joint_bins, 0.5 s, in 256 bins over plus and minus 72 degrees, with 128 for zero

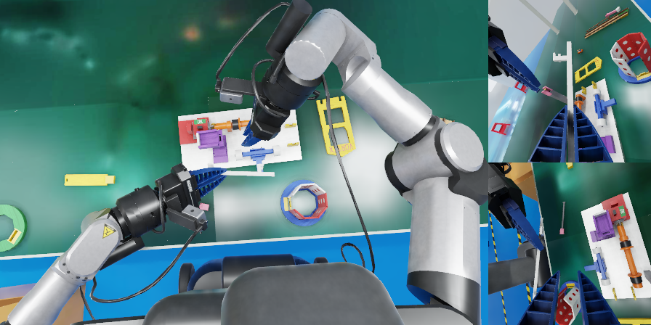R joints -74 -34 45 -73 -98 95 -113, 359 2 276, -31 43 -85, 89 -19 -42, 24. L joints 10 57 -20 -127 -76 -27 28, 290 67 241, 40 -86 -32, -72 -8 -69, 7. Camera 184 21 1071, 15 -1 -99, -6 -100 0

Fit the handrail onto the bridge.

128 128 128 128 128 128 128 62 127 131 125 125 141 125 83 0
